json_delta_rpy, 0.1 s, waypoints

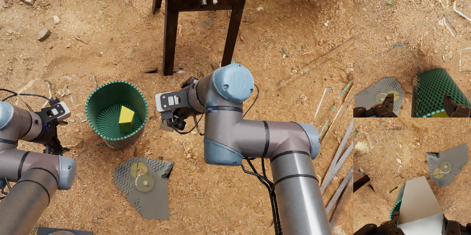R 430 -16 442, 9 34 -94, -97 24 -1, 60. L 350 299 282, 9 -29 -95, 97 23 2, 79. Camera 152 16 1307, 28 -5 -96, 9 -99 8

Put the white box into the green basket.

{"right": {"position": {"x": 38.5, "y": 119.1, "z": -12.7}, "rotation": {"roll": -0.4, "pitch": 0.0, "yaw": 0.0}, "grip": 0.23}, "left": {"position": {"x": -0.1, "y": 0.0, "z": 0.0}, "rotation": {"roll": 0.2, "pitch": 0.3, "yaw": -0.1}}}
